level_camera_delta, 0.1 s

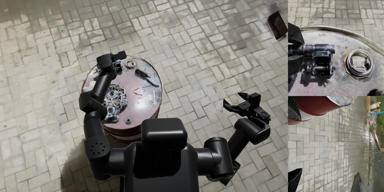R 495 1085 400, -31 57 76, 92 -1 38, 95. L -252 1237 692, -6 92 38, 34 37 -86, 20. Camera 1298, -1 94 34, 100 1 0

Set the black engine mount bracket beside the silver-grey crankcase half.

L501491499500500500480
